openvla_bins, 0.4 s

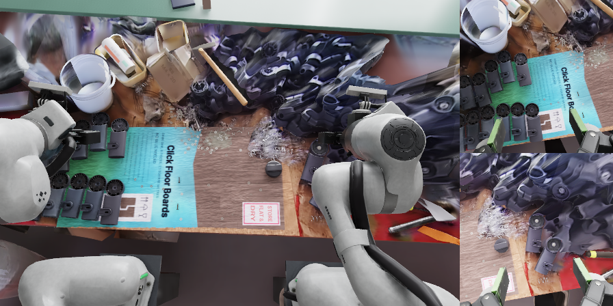R 301 -36 851, 8 -4 100, 100 5 -8, 87. L -380 -47 811, 3 -12 99, 100 5 -2, 87. Camera 1141, -1 -35 -94

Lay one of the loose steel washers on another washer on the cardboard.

36 151 215 104 136 127 253 128 128 128 128 128 128 254
